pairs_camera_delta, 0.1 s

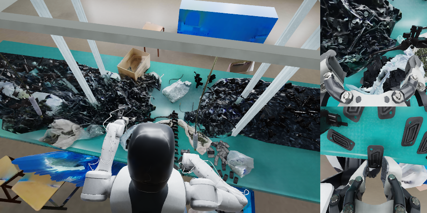R 194 483 1260, -2 56 83, 100 7 -3, 25. L -254 77 1319, 17 -32 93, 98 19 -12, 120. Camera 1362, 1 -56 -83

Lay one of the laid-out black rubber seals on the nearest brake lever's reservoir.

R: position x=-11 y=-10 z=-8 rotation rx=+0.5 ry=-5.5 rz=-8.3 grip=-11
